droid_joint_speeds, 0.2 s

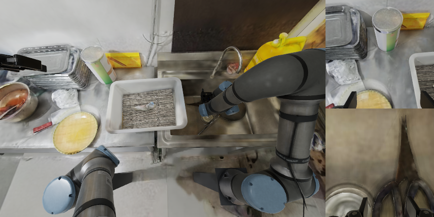R joints -78 -138 -119 -7 98 -74, 532 -341 -187, 5 15 -99, 100 -6 5, 57. L joints -45 -54 -110 -85 70 42, 381 421 427, 49 0 -87, -2 -100 -1, 88. Camera 80 -8 757, 42 0 -91, -1 -100 -1

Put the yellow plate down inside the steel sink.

[-0.56, 0.54, 0.03, -0.61, 0.01, -0.05, 0.34, 0.00, 0.00, 0.00, 0.00, 0.00, 0.00, 0.00]
